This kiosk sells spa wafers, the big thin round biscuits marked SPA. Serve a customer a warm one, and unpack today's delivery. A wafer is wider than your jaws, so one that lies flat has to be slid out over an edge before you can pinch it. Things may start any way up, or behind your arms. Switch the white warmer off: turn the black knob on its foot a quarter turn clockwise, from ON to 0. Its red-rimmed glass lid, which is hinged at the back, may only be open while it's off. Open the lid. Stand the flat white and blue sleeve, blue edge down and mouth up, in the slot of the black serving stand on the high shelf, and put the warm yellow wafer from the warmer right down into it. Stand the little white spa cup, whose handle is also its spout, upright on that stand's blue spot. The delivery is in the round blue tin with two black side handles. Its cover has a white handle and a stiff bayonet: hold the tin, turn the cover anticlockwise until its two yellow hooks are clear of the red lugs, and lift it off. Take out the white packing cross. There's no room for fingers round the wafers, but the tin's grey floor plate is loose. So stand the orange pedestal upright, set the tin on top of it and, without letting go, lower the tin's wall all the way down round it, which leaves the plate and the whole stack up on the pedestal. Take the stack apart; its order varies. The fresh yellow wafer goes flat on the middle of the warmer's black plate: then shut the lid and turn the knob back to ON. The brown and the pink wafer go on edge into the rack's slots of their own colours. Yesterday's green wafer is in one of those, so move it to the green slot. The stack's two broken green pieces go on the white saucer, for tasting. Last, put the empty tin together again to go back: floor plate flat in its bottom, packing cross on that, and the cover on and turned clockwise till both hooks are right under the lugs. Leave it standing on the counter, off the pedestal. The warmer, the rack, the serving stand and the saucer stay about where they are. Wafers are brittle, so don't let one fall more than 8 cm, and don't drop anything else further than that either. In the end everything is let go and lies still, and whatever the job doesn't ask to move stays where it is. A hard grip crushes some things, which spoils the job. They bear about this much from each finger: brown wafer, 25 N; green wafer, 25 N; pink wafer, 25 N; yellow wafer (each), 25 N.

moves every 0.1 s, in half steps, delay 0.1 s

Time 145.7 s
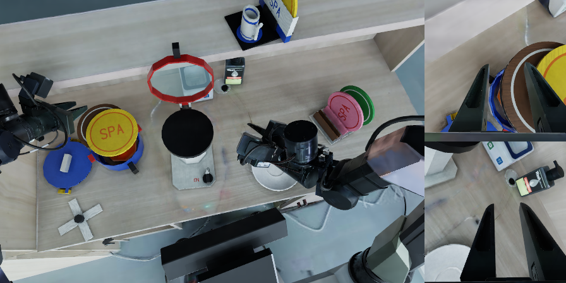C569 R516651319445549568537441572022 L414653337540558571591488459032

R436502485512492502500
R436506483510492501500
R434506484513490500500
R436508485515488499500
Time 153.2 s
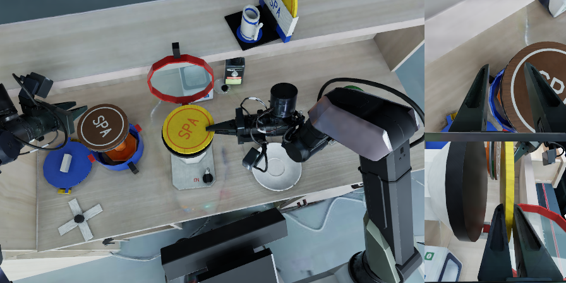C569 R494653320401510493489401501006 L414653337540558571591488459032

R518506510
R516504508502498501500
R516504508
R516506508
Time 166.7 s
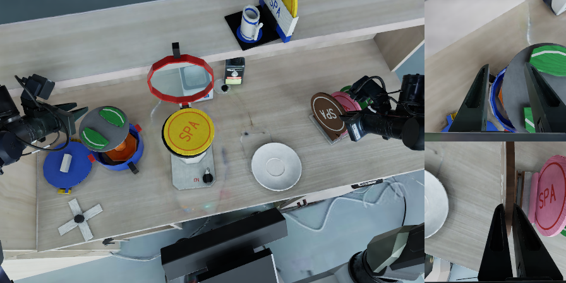C569 R579657333468579553583496556006 L414654337539558571591488460032

R530504512499506504500
R530504510499508504500
R525504508499508504500
R521504507
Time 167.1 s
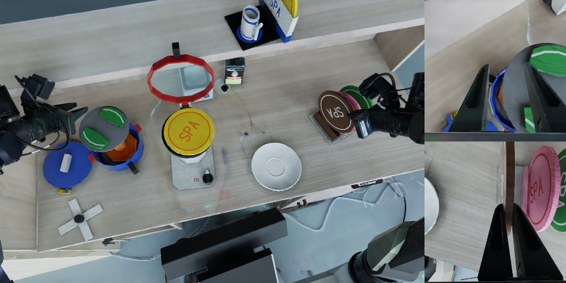C569 R585658334469579553586499552006 L414654337539558571591488460032

R515506507
R511510504499502502500
R509512503
R509514503500502500500
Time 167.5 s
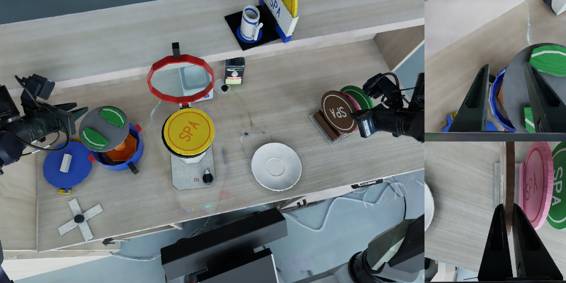C569 R587660335469579553586501550006 L414654337539558571591488460032

R506510502
R503506499
hold
hold
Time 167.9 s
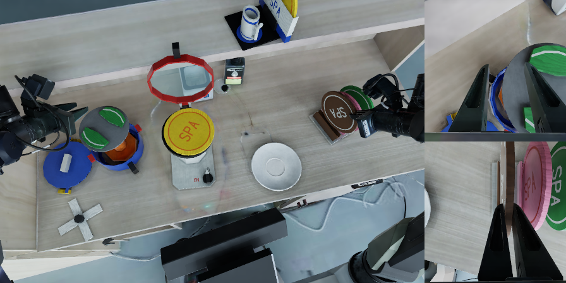C569 R588661336469579553587501550006 L414654337539558571591488460032

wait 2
R502502501500502500500
R502508501
R502514501
R501518498
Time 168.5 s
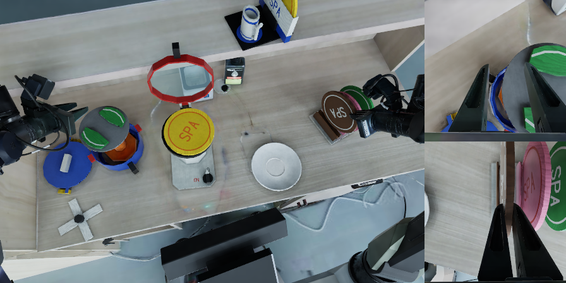C569 R588662336469578554587500550006 L414654337539558571591488460032

R501518498
R498516499
R498516499
R500516500
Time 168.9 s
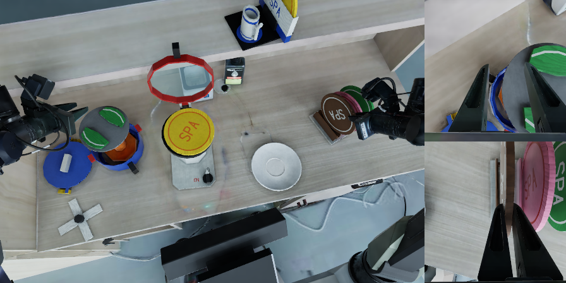C569 R588665336469578554587501549006 L414654337539558571591488460032

R502518501
R502516501
R502516501
R502516501
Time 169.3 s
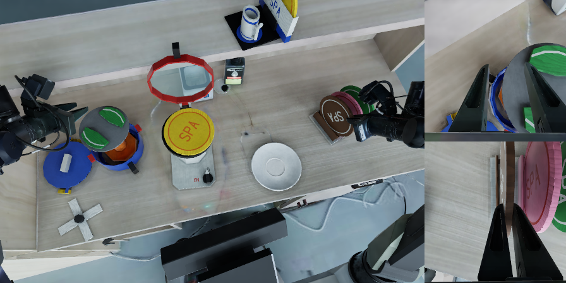C569 R588668335469579554587501549006 L414654337539558571591488460032

R502518501
R502518501
R504516501
R504510501
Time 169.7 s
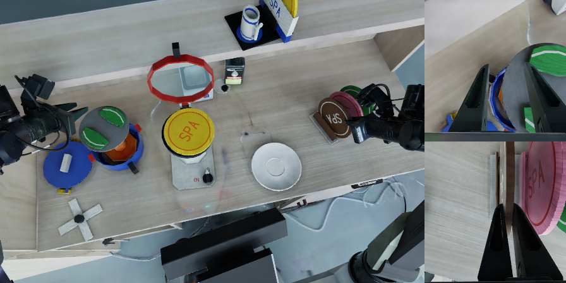C569 R588671336469578554587501550006 L414654337539558571591488460032

R503508499
R501506498
R501506498
R501506498
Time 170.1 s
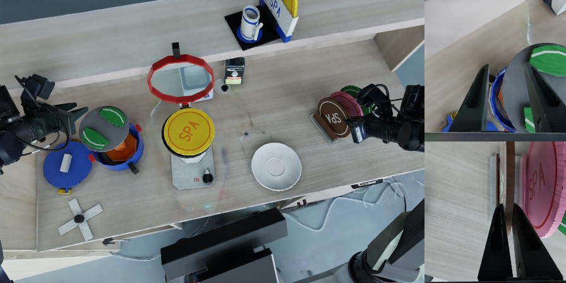C569 R588671336469578554587501550006 L414654337539558571591488460032

R501506498
R503504499
R503504497
R503504499498502499517 L521504488504500501521
R503504499498502499517 L541508478508500507521
R496500499499500502510 L554510470508500509530
R496496501 L554506470506500506521
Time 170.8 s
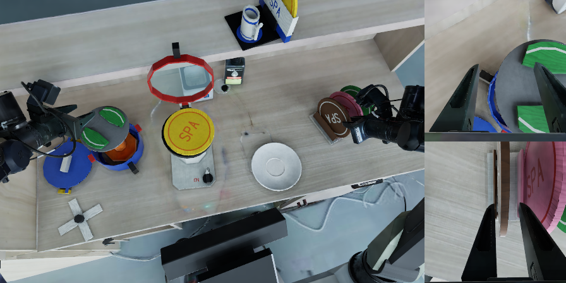C569 R589672336470579554587500548021 L417656335536557574591493460056

R497496501 L537504479505500504511
R502486494 L527504484503500503522
R506480489 L521502488503500503521
R508474490 L520500490503502503511
